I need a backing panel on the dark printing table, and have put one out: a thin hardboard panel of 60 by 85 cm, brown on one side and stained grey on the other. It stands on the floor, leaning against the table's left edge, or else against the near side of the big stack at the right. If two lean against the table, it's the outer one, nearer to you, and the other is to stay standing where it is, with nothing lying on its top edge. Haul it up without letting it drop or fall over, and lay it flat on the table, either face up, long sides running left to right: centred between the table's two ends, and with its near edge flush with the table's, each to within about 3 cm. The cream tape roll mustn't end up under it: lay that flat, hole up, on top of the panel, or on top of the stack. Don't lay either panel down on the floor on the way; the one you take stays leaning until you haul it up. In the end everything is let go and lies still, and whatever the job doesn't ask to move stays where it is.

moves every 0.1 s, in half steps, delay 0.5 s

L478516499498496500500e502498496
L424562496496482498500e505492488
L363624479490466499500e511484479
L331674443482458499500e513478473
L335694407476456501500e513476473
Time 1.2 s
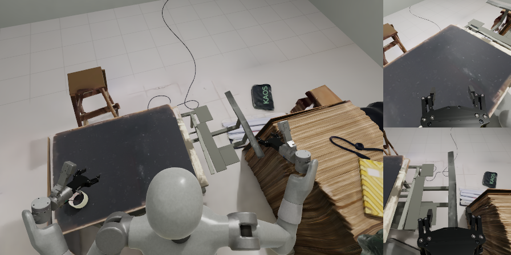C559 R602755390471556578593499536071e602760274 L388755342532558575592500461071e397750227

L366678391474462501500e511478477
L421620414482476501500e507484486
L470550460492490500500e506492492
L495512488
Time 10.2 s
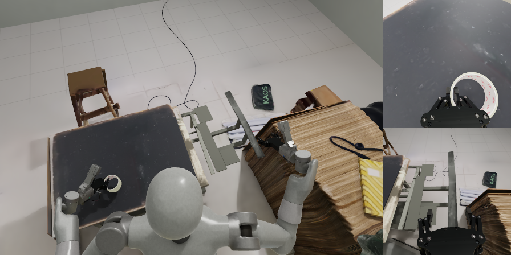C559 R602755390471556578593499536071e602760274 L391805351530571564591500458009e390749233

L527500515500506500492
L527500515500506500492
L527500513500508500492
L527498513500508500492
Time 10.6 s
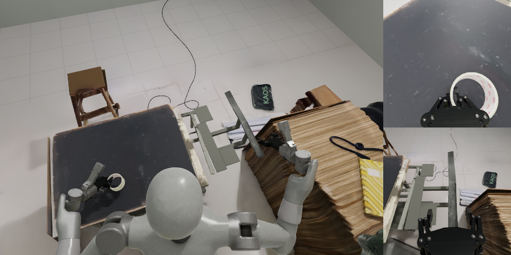C559 R602755390471556578593499536071e602760274 L396805353532571563589500454009e389750235

L521500509
L521502509500504500492
L525504511500504500492
L527504513500506502492
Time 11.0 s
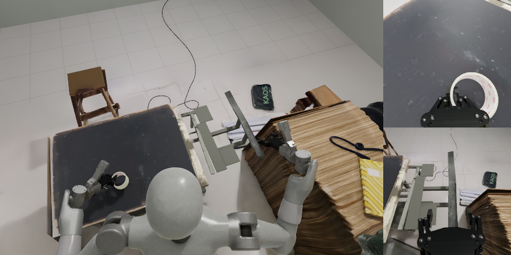C559 R602755390471556578593499536071e602760274 L401805356535571561587500450009e387750238

L529504513500506500492
L527502513500506500492
L527502513500506500492
L525502513
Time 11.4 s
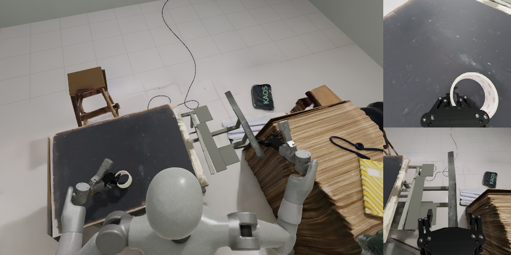C559 R602755390471556578593499536071e602760274 L406806358537571560585500447009e386751240

L519502509502504500492
L516506507
L516512505
L514512505
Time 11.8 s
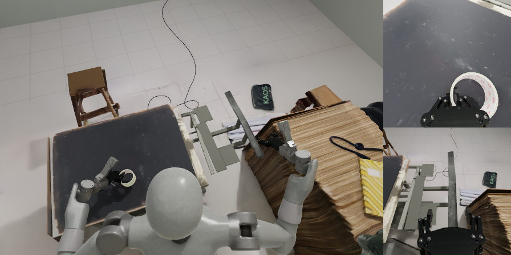C559 R602755390471556578593499536071e602760274 L411807361540571558583500444009e385752243

L512510505
L512510503
L510510503
L510508503
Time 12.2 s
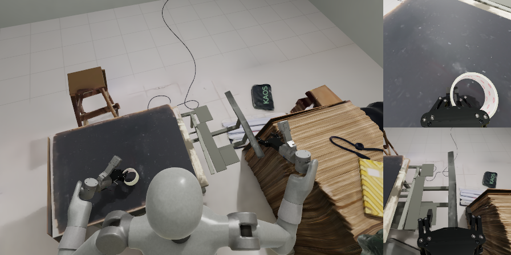C559 R602755390471556578593499536071e602760274 L414807362541571558582500442009e384753245

L508508504
L508508502
L506508502
L506506502
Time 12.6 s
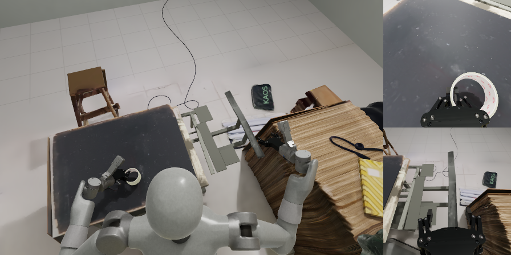C559 R602755390471556578593499536071e602760274 L417809363541571558581500442009e385754247

L506506502
L506506502
L506506502
L504506502
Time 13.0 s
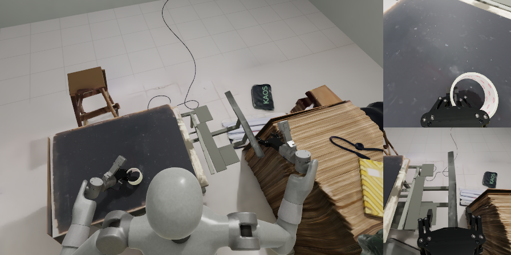C559 R602755390471556578593499536071e602760274 L419811364541571558581500442009e385755247

L504506502
L504506502
L506504502
L506504500
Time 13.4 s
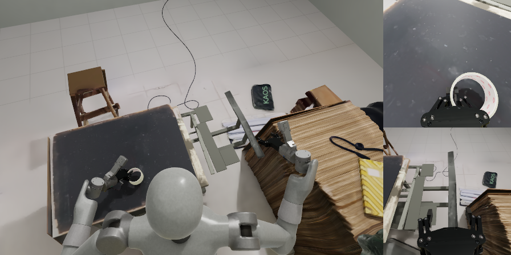C559 R602755390471556578593499536071e602760274 L420811364541571558581500442009e385756248

L506506502
L506506502
L504504502
hold
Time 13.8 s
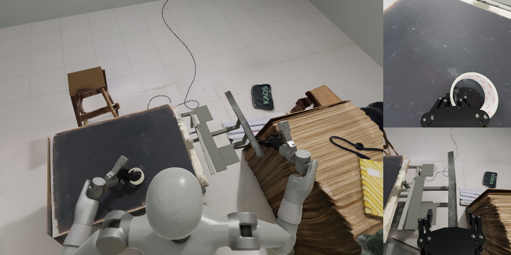C559 R602755390471556578593499536071e602760274 L421812365541571558581500442009e386756248

hold
hold
hold
hold
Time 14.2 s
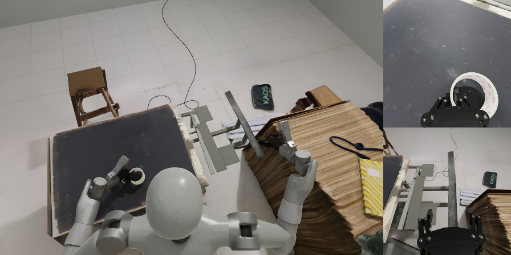C559 R602755390471556578593499536071e602760274 L422813365541571558581500442009e386757249

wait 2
L500502500
L500504500
L500506500
L500506500
L500506500
L500506500498502500492
L500506500
L500506500
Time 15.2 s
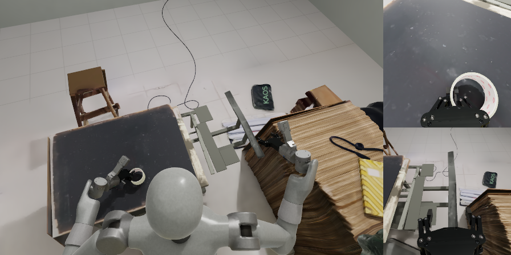C559 R602755390471556578593499536071e602760274 L422814365541571558582500442009e386757249

L500506498
L500506500
L500506500
L502506500
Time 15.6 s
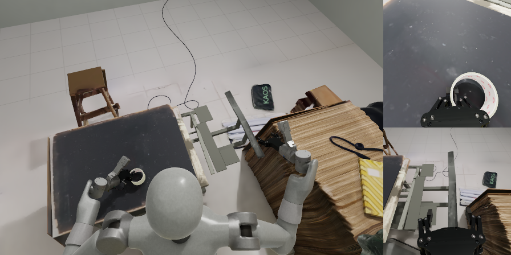C559 R602755390471556578593499536071e602760274 L422815365541571557581500442009e386757249

L502506500
L500506500
L500506500
L500508498
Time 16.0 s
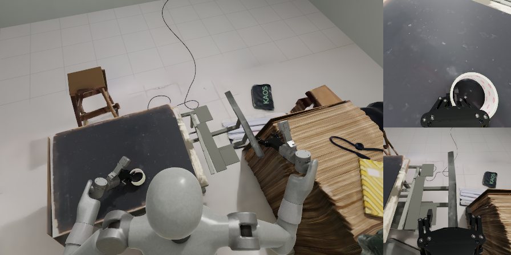C559 R602755390471556578593499536071e602760274 L422817365541571557581500442009e386757249

L500500500
hold
hold
hold
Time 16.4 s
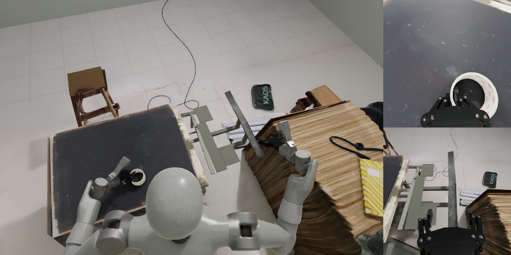C559 R602755390471556578593499536071e602760274 L422817365541571557581500441009e386758250

L500500500500500500528
L500500500500500500528
L500500500502500500522
L500500500502500500506
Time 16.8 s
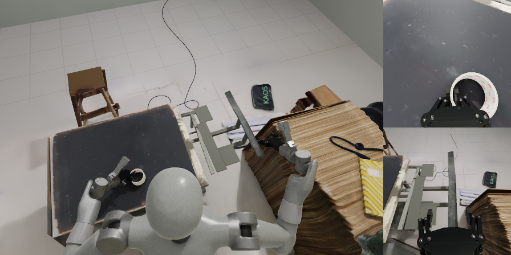C559 R602755390471556578593499536071e602760274 L422817365541571557581500442009e387758250

hold
hold
hold
hold
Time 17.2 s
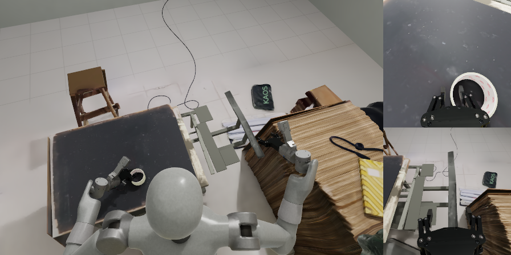C559 R602755390471556578593499536071e602760274 L422817365541571557581500441035e386758249

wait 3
L498456498
L496410496498500500500
L476394491500502500518
L457400486500502502518
L445408481500500502530
L443408481500500502520
L463448490500500502512
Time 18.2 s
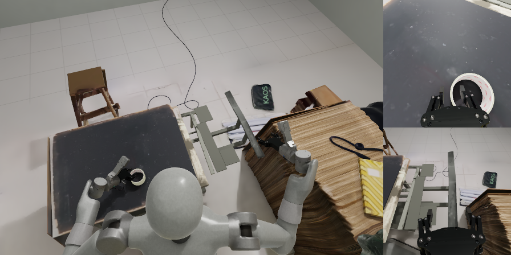C559 R602755390471556578593499536071e602760274 L421809365541571557582499442035e385756248

L490482499
hold
hold
hold
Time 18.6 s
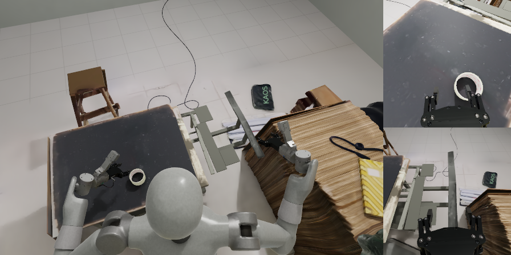C559 R602755390471556578593499536071e602760274 L411789361541571557581499442068e382750246

hold
hold
L480498509502496502500e502506502
L422488534512482507500e510518503
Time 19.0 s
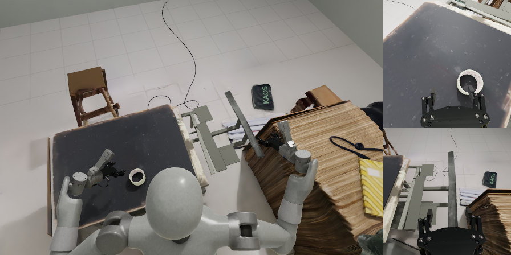C559 R602755390471556578593499536071e602760274 L410787361541571557581500442070e382748245

L343474558523464515500e520536507
L277466556527450519500e531552514
L235468534529440518500e539562524
L221486495525432515500e546568532
L235516452519432509500e550568541
L272552424512436501500e553564547
L327586413508444492500e551556551
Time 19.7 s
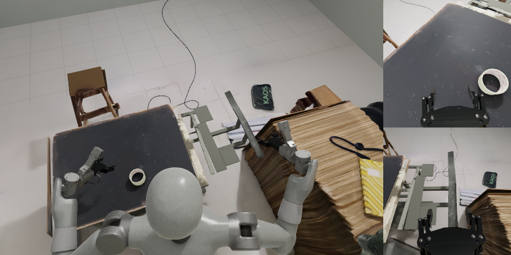C559 R602755390471556578593499536071e602760274 L381783370519566572591516461070e385754247

L384600418503456488500e545544550
L433594437499470486500e534532540
L468560466501482490500e519518527
L489524489502494496500e509508512
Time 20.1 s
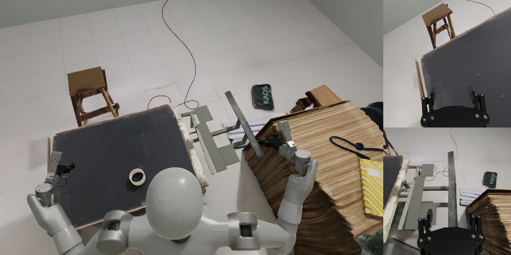C559 R602755390471556578593499536071e602760274 L326786362476556579596527509070e394766253

L498506498
hold
hold
hold
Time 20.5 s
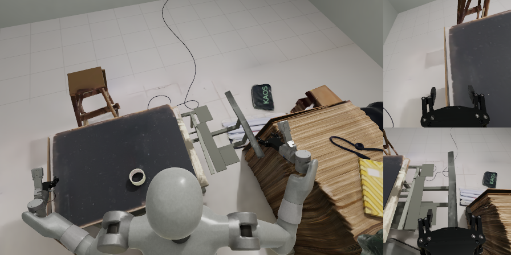C559 R602755390471556578593499536071e602760274 L309803349463558572593520532070e401774261

R496504502e498502502
R484516509498498502500e494506504
R465536518496496504500e488512509
R443550525494496508500e483518515
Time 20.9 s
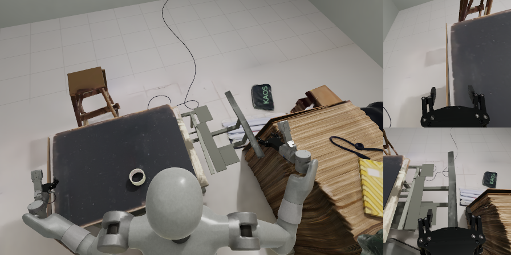C559 R602755390471556578593499536071e602761274 L309804348463558572593520532070e402774262

R422564532493492510500e475524519
R400574535491490511500e469526526
R378578537491488511500e464528530
R354580534491486511500e458530534
R331580531491482511500e454530538
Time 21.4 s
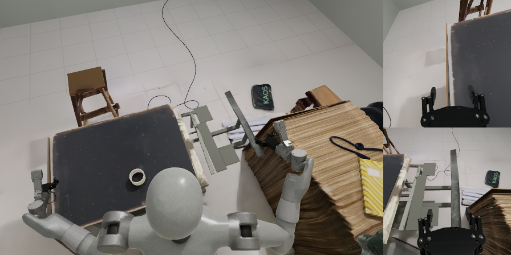C559 R595761393468557576593502537071e600763276 L309804348463558572593520532070e402774262

R311574522491480511500e450528543
R296566511490478507500e446526547
R284556497492474504500e443522549
R275546484494472502500e439518551
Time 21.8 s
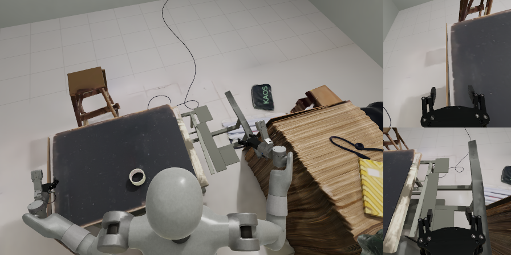C559 R572778400459560569589511544071e593768281 L309804348463558572593520532070e402774262

R276536468496470498500e437514551
R279524452498468496500e437508551
R290516439500468494500e439504549
R306510428504470492500e440500545
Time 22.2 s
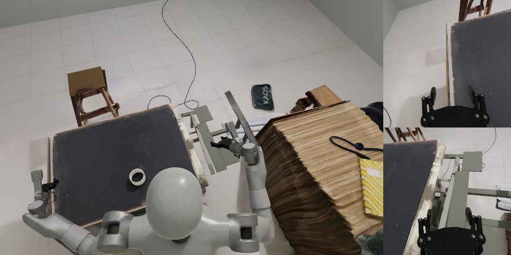C559 R531793402447562557581518556071e583773289 L309804348463558572593520532070e402774262

R324506421506472492500e444498541
R343504418507472490500e446494537
R368504421509474489500e450492535
R390502424509476489500e458490530
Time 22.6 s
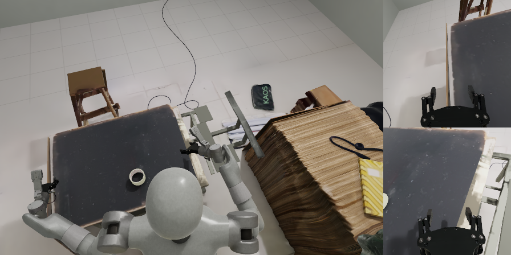C559 R487800393438566543568517571071e570775299 L309804348463558572593520532070e402774262

R412502435509480489500e463490524
R431500446510484491500e469492520
R452502460508488496500e479494513
R475500477504492498500e488496509
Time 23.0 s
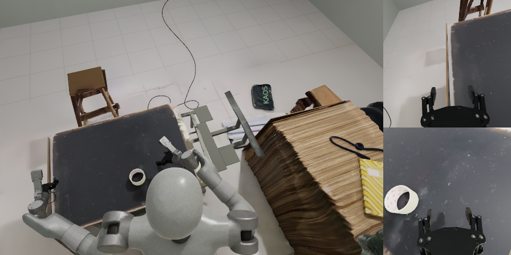C559 R455802376436569534554509583071e560774306 L309804348463558572593520532070e402774262

R492500492e496498504
hold
hold
hold
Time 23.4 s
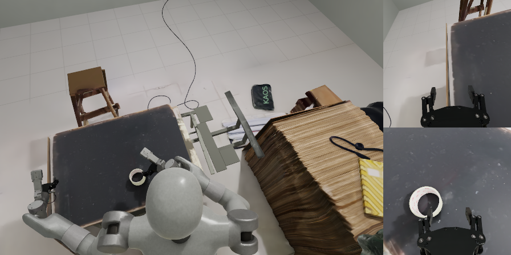C559 R440803365436570531544501590071e554773310 L309804348463558572593520532070e402774262

hold
R480514507500500500489
R463528514500500500489
R472518509500500500492
